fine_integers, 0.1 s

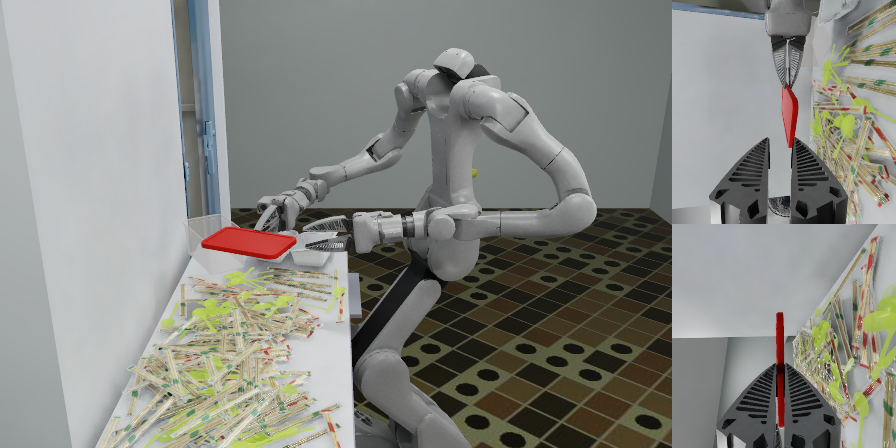R 545 -63 188, 68 73 -8, -5 -6 -100, 11. L 454 107 220, 94 -33 -11, -10 3 -99, 40. Camera 962 1683 860, -32 -88 -34, -94 35 0
54499,-6348,18783,-15614,6215,-5722,1105,45395,10676,22018,-10972,15469,-13916,3955

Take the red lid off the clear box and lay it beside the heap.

54626,-6295,18965,-15575,6227,-5711,0,45428,10514,22085,-10893,15480,-13934,3945
